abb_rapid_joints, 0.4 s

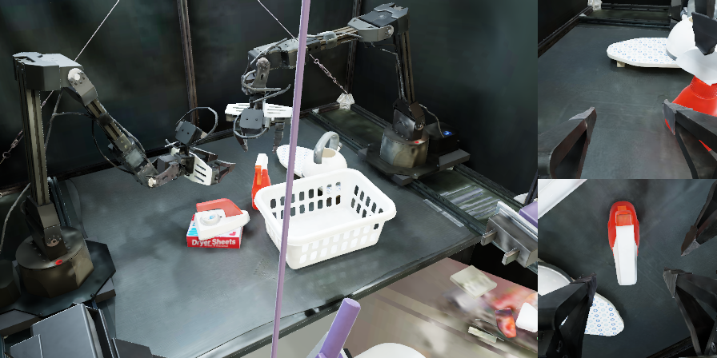R joints -7 18 -10 0 82 -59, 49 -28 163, 1 0 -100, 60 80 0, 60. L joints 15 11 56 -2 -55 1, 123 42 108, 27 -94 -22, -96 -28 1, 60. Camera -778 414 699, 73 -41 -55, -49 -87 0
T_ROB_R: MoveAbsJ [-7.1,17.7,-10.4,0.3,81.8,-58.6], vmax, fine, tool0;
T_ROB_R: g_MoveTo 60.3;
T_ROB_L: MoveAbsJ [15.3,11.5,56.1,-1.9,-55.0,0.8], vmax, fine, tool0;
T_ROB_L: g_MoveTo 60.1;

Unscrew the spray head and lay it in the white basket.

T_ROB_R: MoveAbsJ [-7.1,19.3,-4.9,0.4,74.7,-58.9], vmax, fine, tool0;
T_ROB_R: g_MoveTo 51.7;
T_ROB_L: g_MoveTo 61.2;
